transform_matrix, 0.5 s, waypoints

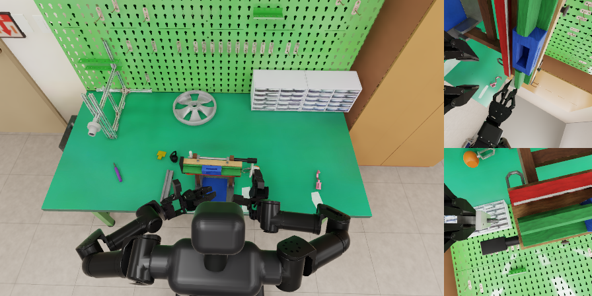R 473 -169 236, 99 7 -8, 10 -24 97, 12. L 374 46 212, 49 -87 -10, -75 -48 45, 39. Camera -151 -29 1428, 54 2 -84, 4 -100 0
right matrix: -0.051 0.096 0.994 0.473 0.968 -0.239 0.072 -0.169 0.245 0.966 -0.081 0.236; gripper: 0.012
left matrix: 0.438 -0.754 0.489 0.374 0.141 -0.480 -0.866 0.046 0.888 0.448 -0.104 0.212; gripper: 0.039

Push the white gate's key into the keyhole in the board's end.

right matrix: -0.188 -0.010 0.982 0.473 0.982 -0.005 0.188 -0.155 0.003 1.000 0.010 0.250; gripper: 0.000
left matrix: 0.439 -0.754 0.489 0.375 0.142 -0.479 -0.866 0.046 0.887 0.450 -0.103 0.213; gripper: 0.040
